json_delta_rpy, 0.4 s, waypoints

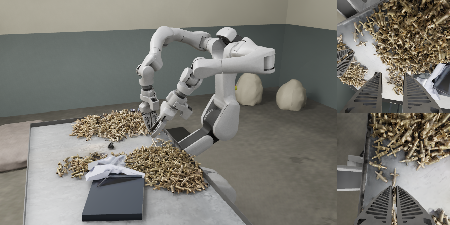R 464 53 79, -8 -1 -100, 99 14 -9, 9. L 517 268 167, 41 -38 -83, 32 91 -25, 56. Camera 963 1684 804, -32 -88 -34, -94 35 0

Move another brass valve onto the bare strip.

{"right": {"position": {"x": 23.5, "y": 36.6, "z": -41.6}, "rotation": {"roll": 1.1, "pitch": -4.6, "yaw": -3.4}, "grip": 0.00}, "left": {"grip": 0.47}}
